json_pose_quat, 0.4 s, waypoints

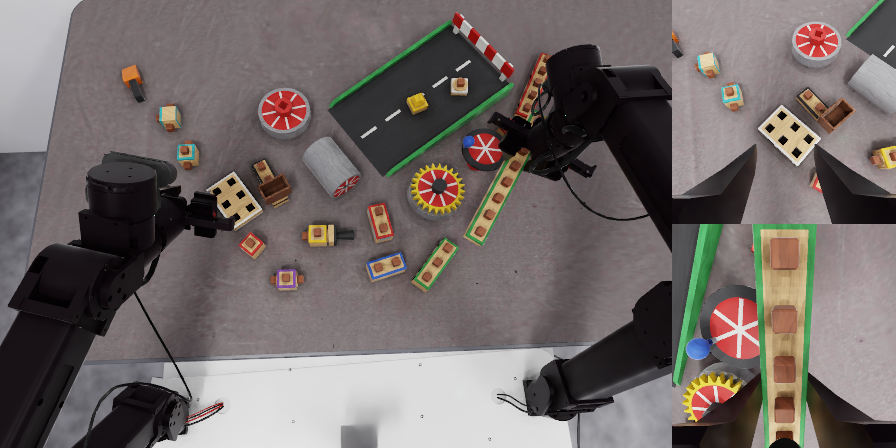R 373 -283 110, 14 7 -99, -54 -83 -13, 31. L 309 227 187, 65 -14 -74, -22 -98 0, 43. Camera 76 32 765, 30 -1 -95, -5 -100 0
{"right": {"position": [0.373, -0.283, 0.110], "rotation": [0.054, -0.956, 0.284, -0.056], "gripper": 0.031}, "left": {"position": [0.309, 0.227, 0.187], "rotation": [0.037, 0.928, -0.104, 0.356], "gripper": 0.043}}

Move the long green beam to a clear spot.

{"right": {"position": [0.309, -0.353, 0.069], "rotation": [0.008, -0.961, 0.277, -0.017], "gripper": 0.000}, "left": {"position": [0.308, 0.231, 0.190], "rotation": [0.043, 0.924, -0.108, 0.365], "gripper": 0.045}}
